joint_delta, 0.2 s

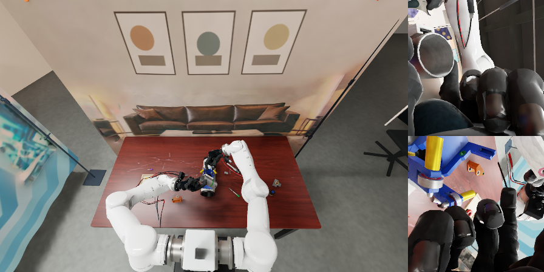R joints -20 -78 31 -29 24 -34 78, 465 -36 284, -96 21 -19, -28 -69 66, 32, tips -55 -133 168, -28 -171 163, -30 -151 102, -14 -149 95, -3 -130 70. L joints 27 -41 10 -87 96 51 71, 394 10 298, 59 -80 -13, -62 -55 56, 42, tips -33 126 204, -16 173 194, -1 133 118, 2 131 100, 14 126 83. Camera -71 -30 1282, 63 4 -77, 4 -100 -2

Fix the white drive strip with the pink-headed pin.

R531498495545482462505503t501500500i501501500l500500500 L500500500500500500500486t500500500i499501500r500500500l500500500
